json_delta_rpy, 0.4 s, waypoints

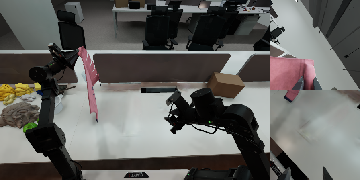R 193 -138 401, 48 50 -72, 72 -69 0, 39. L 452 289 553, 53 -78 35, -52 3 85, 12. Camera -98 27 856, 70 -3 -71, -2 -100 3

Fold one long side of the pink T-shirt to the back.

{"right": {"position": {"x": -0.2, "y": 0.7, "z": -0.2}, "rotation": {"roll": -0.1, "pitch": -0.1, "yaw": 0.2}, "grip": 0.42}, "left": {"position": {"x": -1.3, "y": -59.2, "z": -29.3}, "rotation": {"roll": 1.4, "pitch": -0.7, "yaw": 4.3}, "grip": 0.00}}
